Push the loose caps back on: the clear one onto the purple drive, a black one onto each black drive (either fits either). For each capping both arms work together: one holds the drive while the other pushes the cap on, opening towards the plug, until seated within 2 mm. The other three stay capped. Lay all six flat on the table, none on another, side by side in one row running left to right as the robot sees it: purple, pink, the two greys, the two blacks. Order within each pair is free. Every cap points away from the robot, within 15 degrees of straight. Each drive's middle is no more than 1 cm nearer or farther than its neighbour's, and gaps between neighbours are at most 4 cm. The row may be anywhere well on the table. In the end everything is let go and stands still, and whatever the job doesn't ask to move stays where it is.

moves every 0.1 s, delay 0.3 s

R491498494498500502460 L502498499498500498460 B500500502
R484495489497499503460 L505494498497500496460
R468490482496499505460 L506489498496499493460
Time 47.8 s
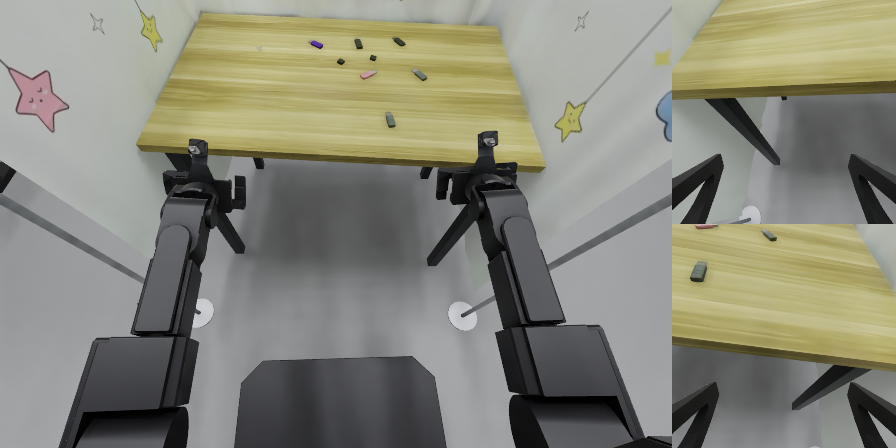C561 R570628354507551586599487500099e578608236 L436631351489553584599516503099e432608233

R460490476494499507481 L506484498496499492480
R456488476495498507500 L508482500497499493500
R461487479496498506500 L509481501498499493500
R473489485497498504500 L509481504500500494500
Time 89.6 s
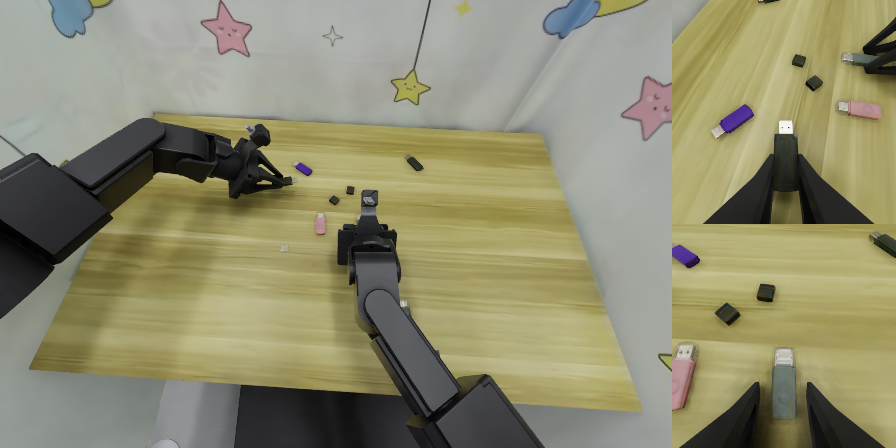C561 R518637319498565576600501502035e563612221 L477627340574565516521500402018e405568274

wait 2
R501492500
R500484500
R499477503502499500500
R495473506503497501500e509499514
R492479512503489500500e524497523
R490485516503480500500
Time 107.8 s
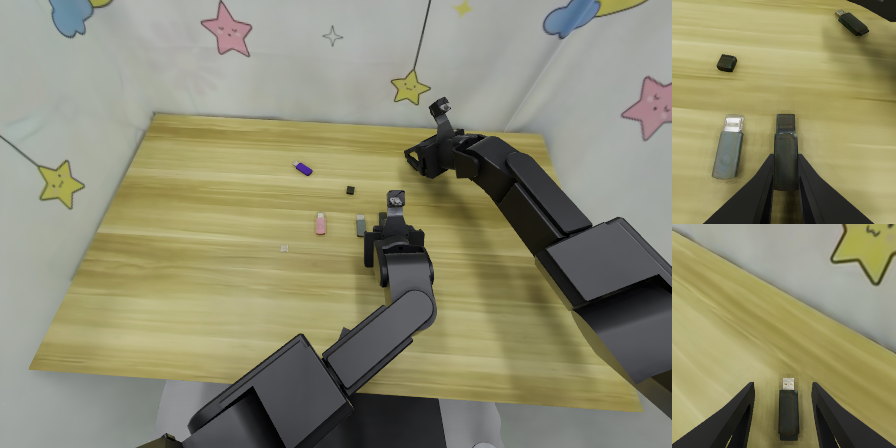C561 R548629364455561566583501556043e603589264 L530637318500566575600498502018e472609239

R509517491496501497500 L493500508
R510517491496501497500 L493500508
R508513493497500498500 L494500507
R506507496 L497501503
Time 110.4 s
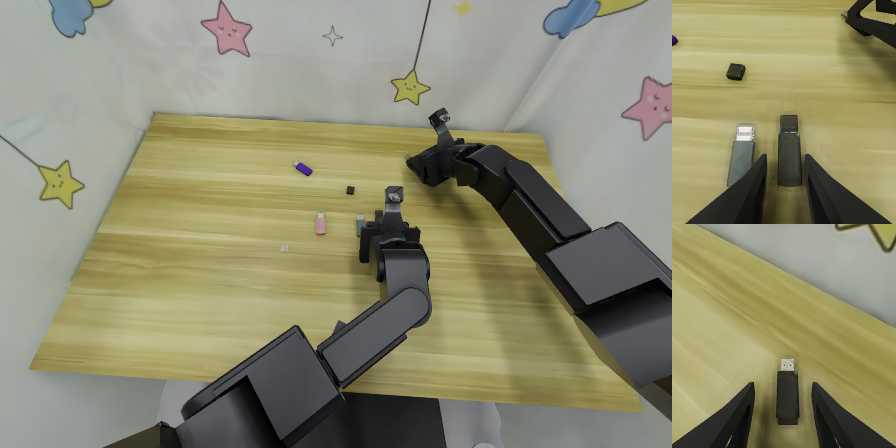C561 R550633362457564564583501556043e604590263 L527633320497566575600502502029e468608244

L472493538502506500500
L469495542500506499500
L471492540501505499500
L474492535502504499500
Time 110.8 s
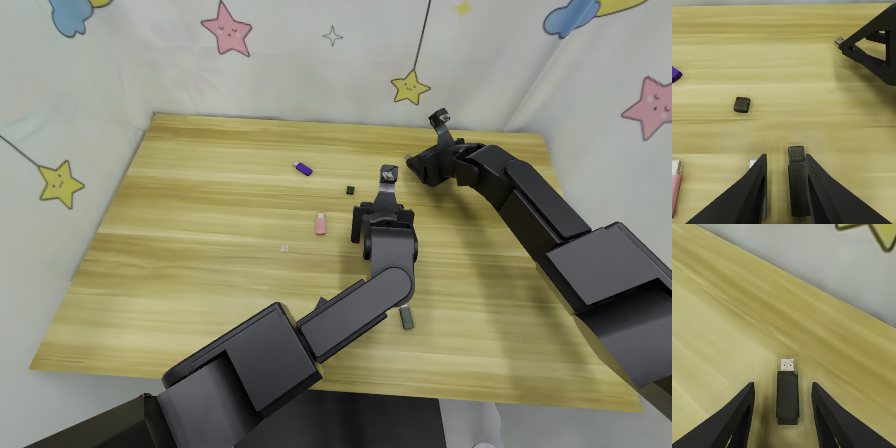C561 R550633362457564564583501556043e604590263 L522630329505566575600502492029e460605253

L486502520
L490510511
L496517503
L497519501
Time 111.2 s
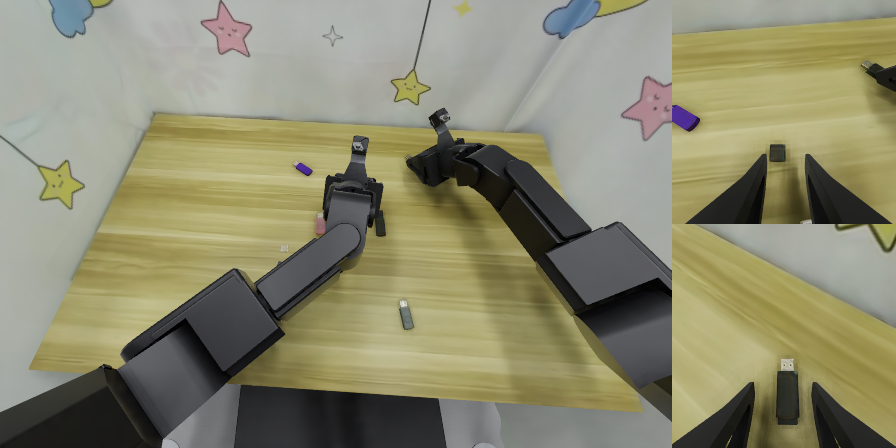C561 R550633362457564564583501556043e604590263 L513628342511563577599501484029e450602259

L498514498
L499510496497499499500
L501505497
L502505497
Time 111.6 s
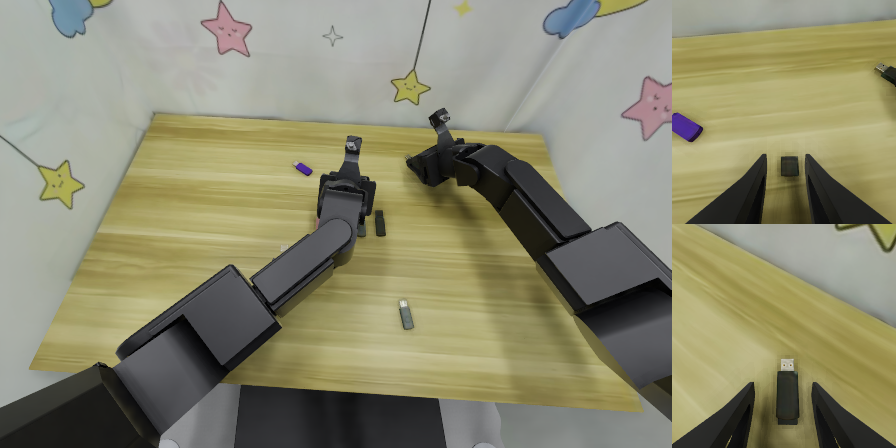C561 R550633362457564564583501556043e604590263 L512632344511563577599502484029e449602259

L501505496
L500506496
L501505497
L502505496
L503504496
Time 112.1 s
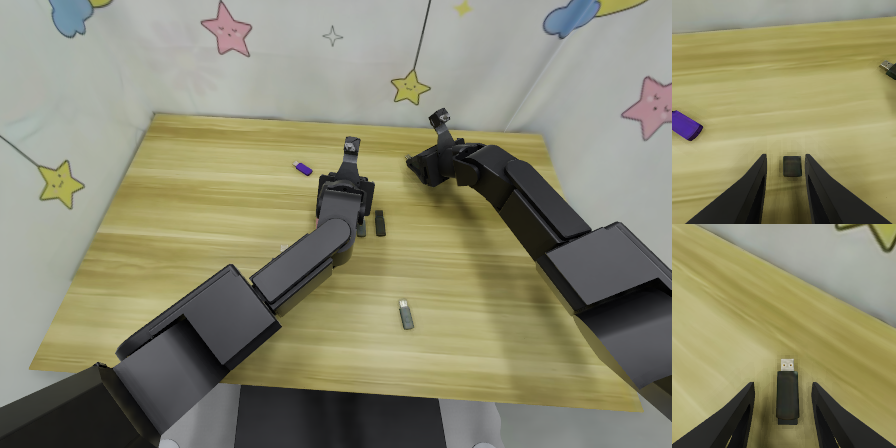C561 R550633362457564564583501556043e604590263 L511632344511563577599501485029e449602259

L503502496
L502501499
L501500500
hold
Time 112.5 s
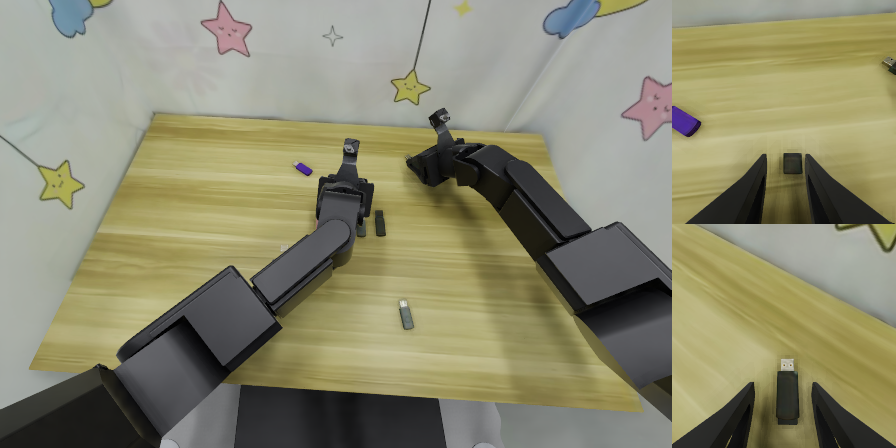C561 R550633362457564564583501556043e604590263 L512633343511564576599501485029e449602258

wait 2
R502500499 L500502500500499500512
R504500498 L501505500500499500512
R506502497 L502508499500498500507
R505502497 L501509498
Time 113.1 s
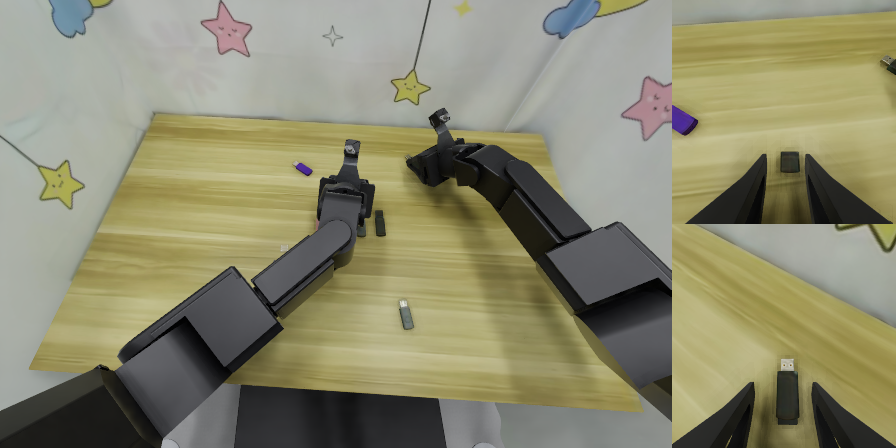C561 R550633362457564564583501556043e604590262 L512633343511564576599500485034e450602258

R503504498 L501510497499498501500
R501506499 L500508499499497501500
R500504500 L501505499
R501506500 L501502499
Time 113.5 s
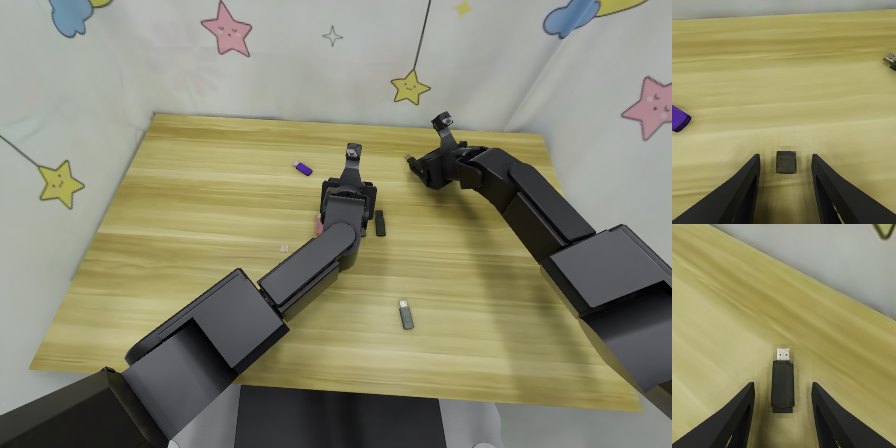C561 R552635361457564564583500556043e605589262 L513636343509564576599500488040e452603257

R499507500 L499501500
R499507500 L498501500
R497504500 L498501500
R497502500 L498501500e496498504
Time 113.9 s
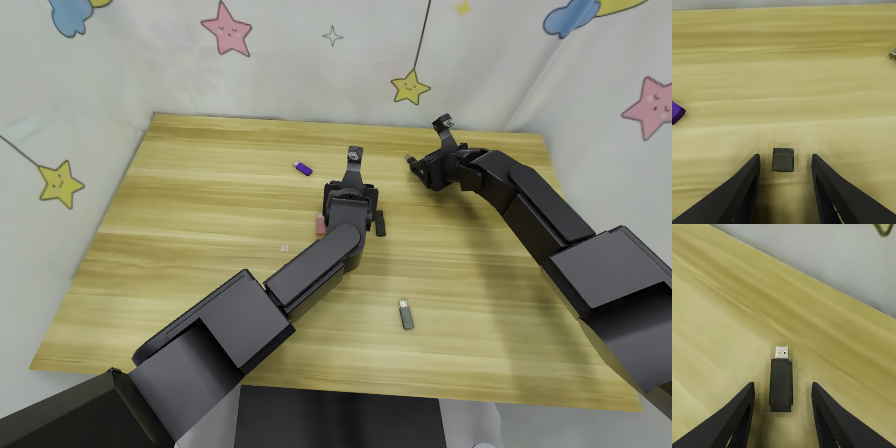C561 R553636361457564564583500555043e605589261 L513637343508565576599500489040e454603257

R497501500 L498501500e496498504
R497501500
R497501500
hold
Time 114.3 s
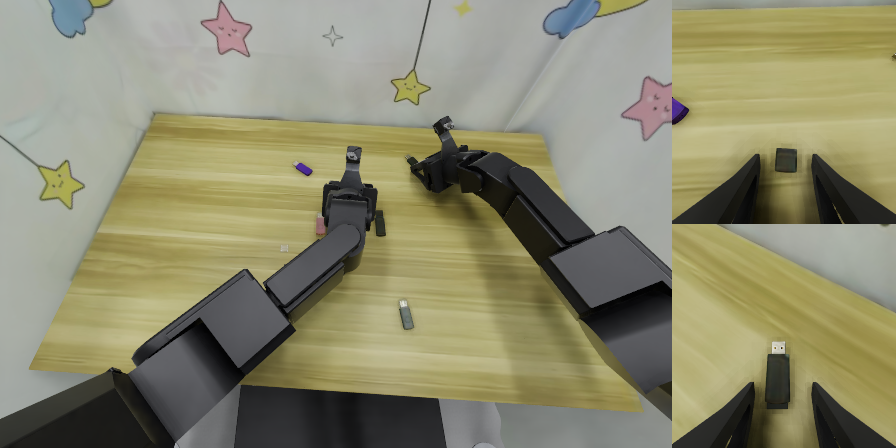C561 R553637361457564564583500555043e605589261 L513637343507564576600500491040e454603257

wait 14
R499499500500500500460 L499500500500501500460
R499498500500500500460 L499499500500501500460
R499498500500500500471 L501499500500501500474
R500498500500500500484 L503497499500501500486
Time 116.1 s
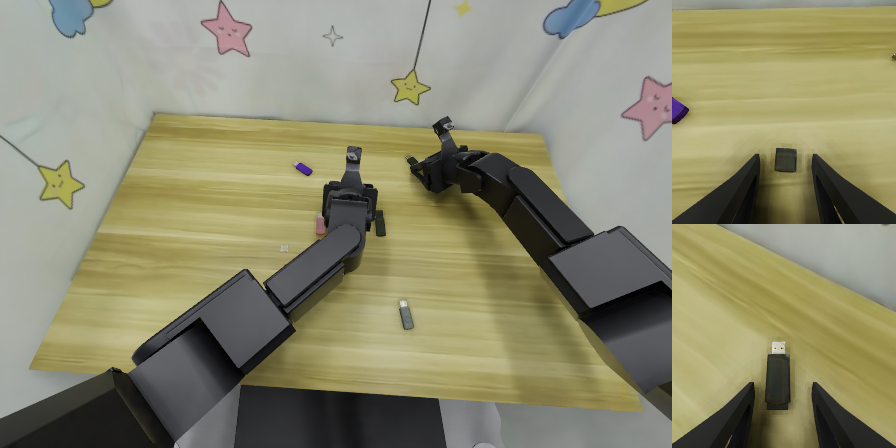C561 R553637361457564564584500555029e605590261 L512637343507564576600500491027e453603257

R500498500500500500484 L500497499500500500486
R501498500500500500484 L499497500500500500486
R501490500 L500487500
R501482500 L500477500
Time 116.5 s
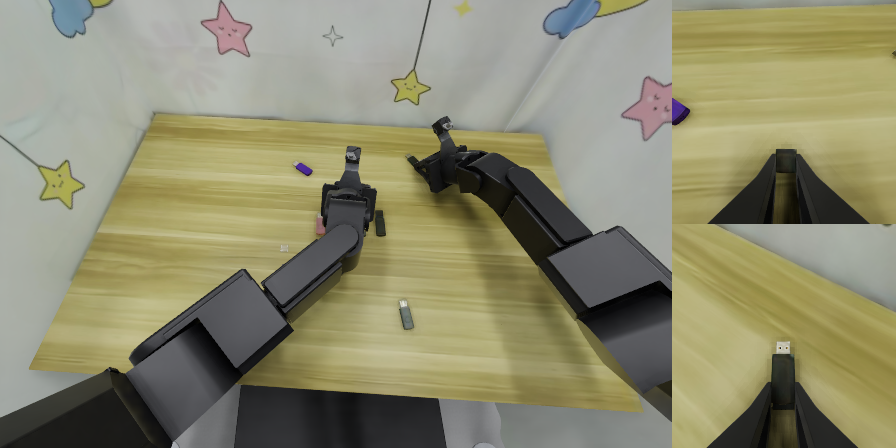C561 R552637361457564564583501555017e604590262 L512637343508565576599500490015e453603257

R499475499501497501490 L498471503503506498490
R494469498502494501490 L495469505506512497490
R491476496502487500490 L485476507506518497490
R485485493503480501490 L483482507507523496490
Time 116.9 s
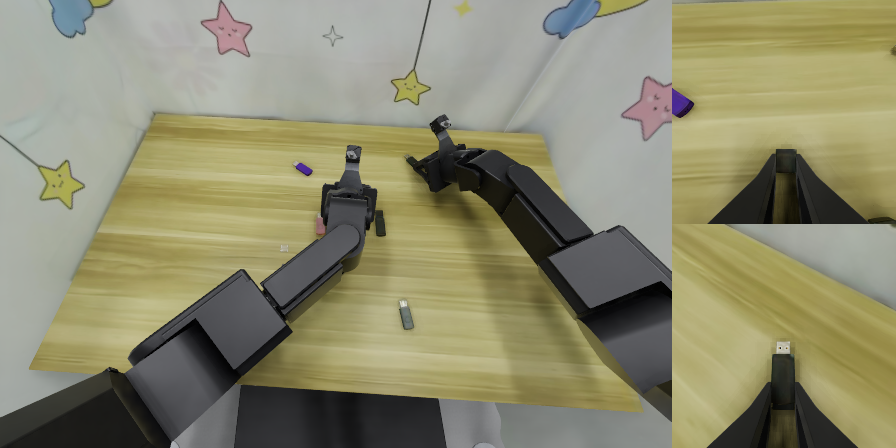C561 R550634360455565561582502558017e605589262 L513634341510567574599500486015e449602257

R484490494502478500490 L479484509508524496490
R487496493500479499490 L479486508507524497490
R488497493500479499490 L479485510507523497490
R487497494500479499490 L479487511507523497490
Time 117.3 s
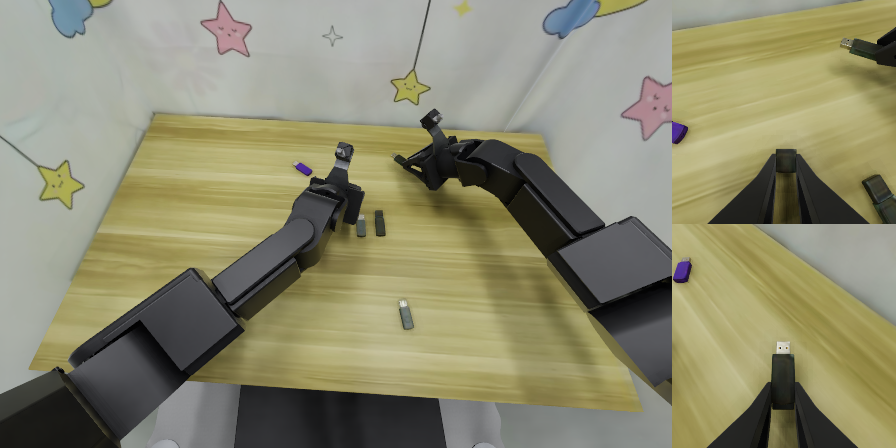C561 R540629354439564548563501578017e607586266 L510633339538562568589495454015e433598258

R487497495501479499490 L477493511506522498490
R485498494501479499490 L475499509504522499490
R480499493500480499490 L476500509504523499490
R477498494500480499490 L475499511505522499490
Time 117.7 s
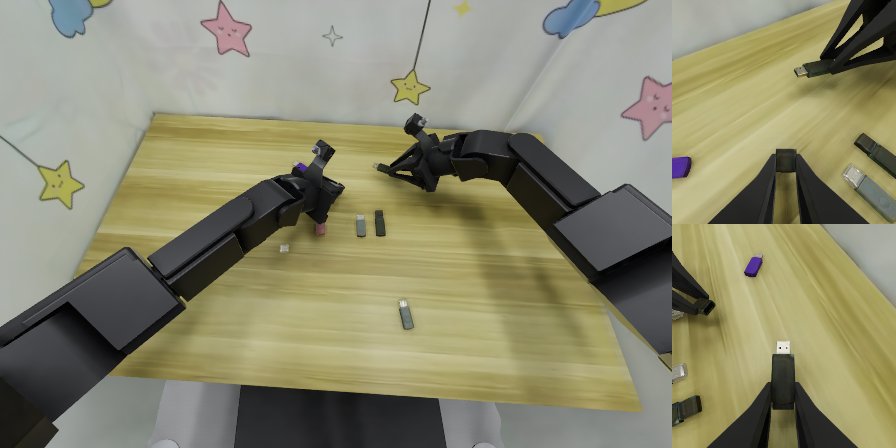C561 R533628349427563525533501594017e605579275 L505629338566553553565494425015e418588262

R482496497500483500490 L476499514505520499490
R488496501500488500490 L478501512504520500490
R492498502500494499490 L484501513503515501490
R492499502 L491498515503510501490
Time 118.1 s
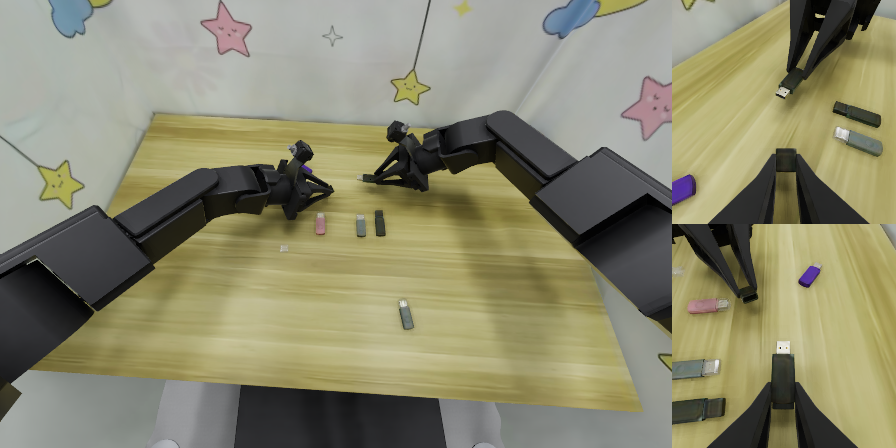C561 R523628343423563502503500600017e600574285 L500629337584546528533496406015e412578271

R489498501 L508493510502506499490
R488497502 L516492510
R487496501 L517490508
R487495502 L516489509
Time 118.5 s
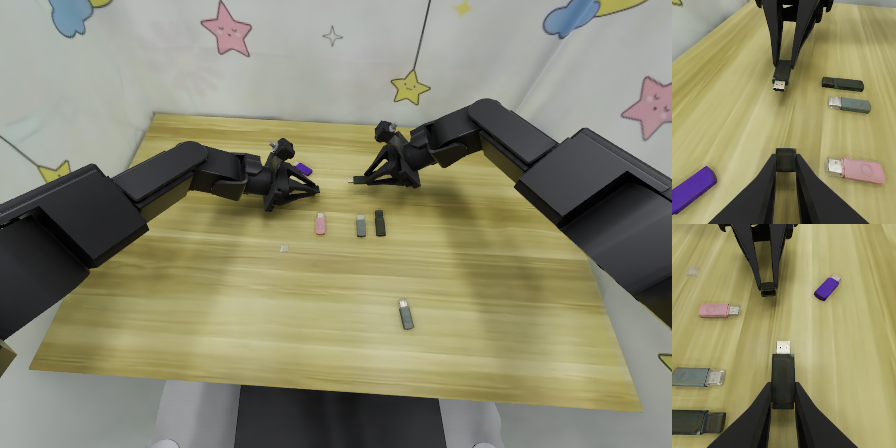C561 R520628343424565497497500600017e595571289 L495630338587546514516499401015e414571279

R493495502 L511489509
R497495502 L507489508
R500496502 L504490507
R501496503 L503490507
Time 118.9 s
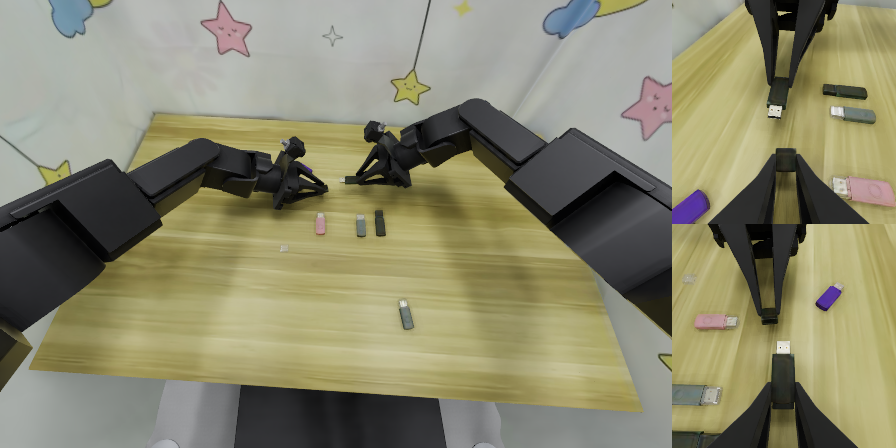C561 R515628343424565497496500600017e593572290 L499630339588546513516498401015e417571281

R501496502 L503490507
R501497502 L503490507
R501497502 L503492506
R501498502 L503496502
L502499500
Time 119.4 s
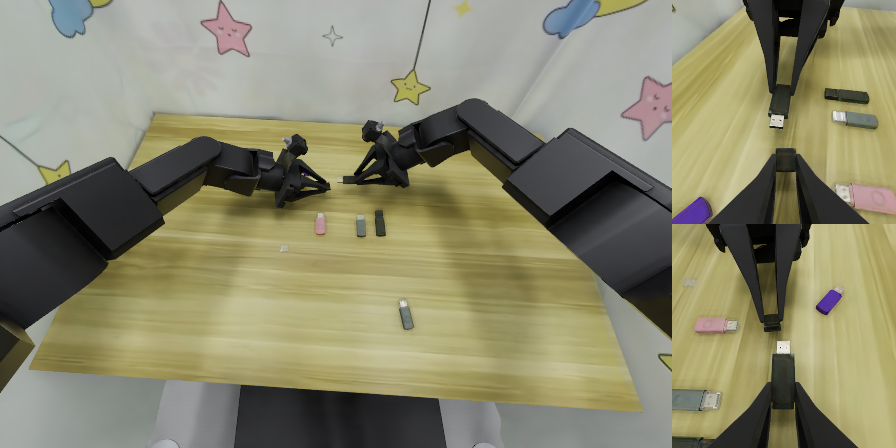C561 R515628343424564497496500600017e593572290 L499629340588546514516499401015e417571281

hold
hold
hold
L502499500
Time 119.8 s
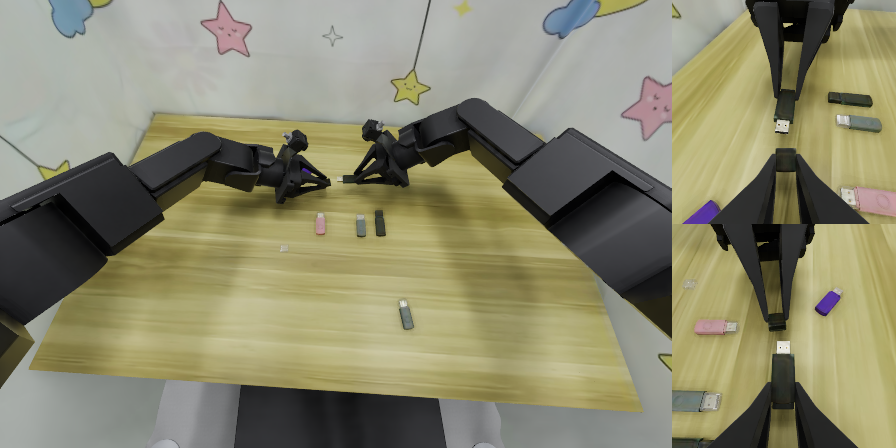C561 R515627343423564497497500600017e593572290 L500628341588546514516500401015e418570282

L504499501
L505499501
L504499502
L502500502
L501500503
L502500503
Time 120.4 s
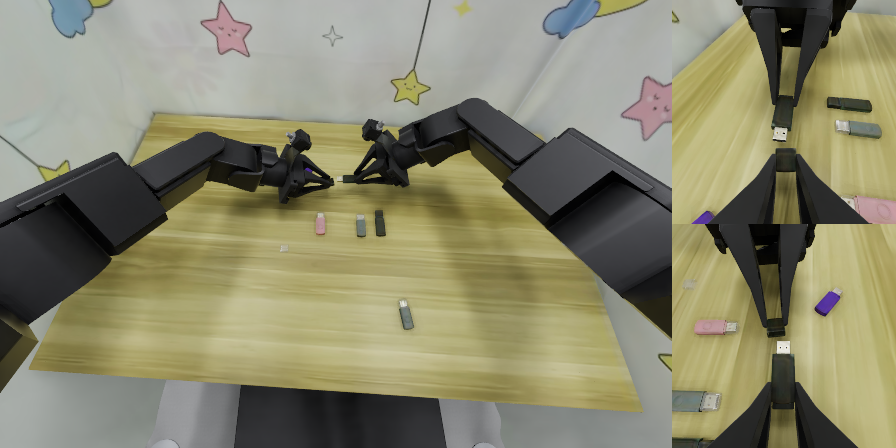C561 R515627343423564497497500600017e593572290 L502628341588545514516500401015e418571282

L503500503
L503500503
L502500502
L503499501
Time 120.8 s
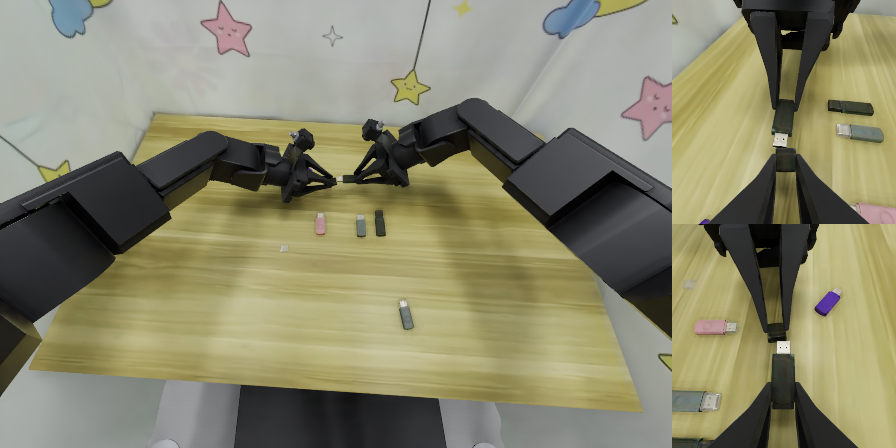C561 R515627343423564497497500600017e593572290 L503628341588545514516500401015e419571283

L503499501
L503499501
L503499501
L502499500
